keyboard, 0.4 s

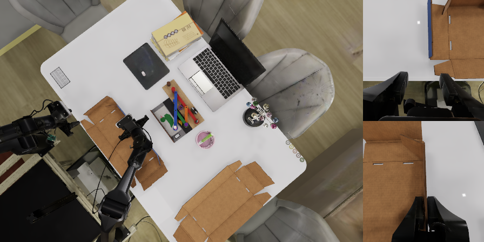R -250 1034 87, -44 74 50, 77 3 63, 3. L -504 983 101, 30 92 25, 58 4 -82, 50. Camera 1063, 0 100 9, 100 0 0

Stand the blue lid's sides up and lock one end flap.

R> x3 L> d2 f36 s1
